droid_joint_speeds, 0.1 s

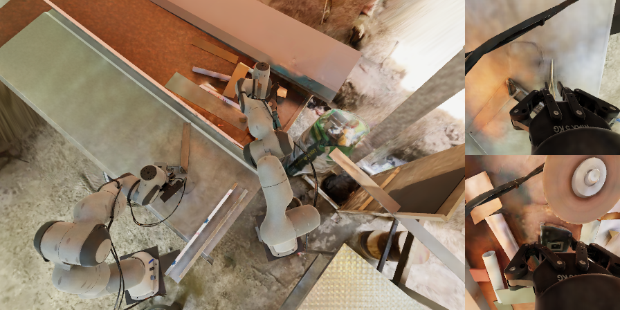R joints 6 69 -27 -59 30 118 -60, 748 -488 -21, -5 3 -100, -64 77 6, 69. L joints -1 13 -27 -150 17 160 -70, 369 141 35, 0 0 -100, -46 89 0, 28. Camera 51 -142 1450, 26 -7 -96, -27 -96 0

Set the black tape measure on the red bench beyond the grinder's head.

[-0.01, 0.00, 0.01, 0.00, 0.00, -0.01, 0.00, 0.61, 0.01, 0.00, -0.01, 0.00, -0.01, 0.00, 0.01, 0.68]
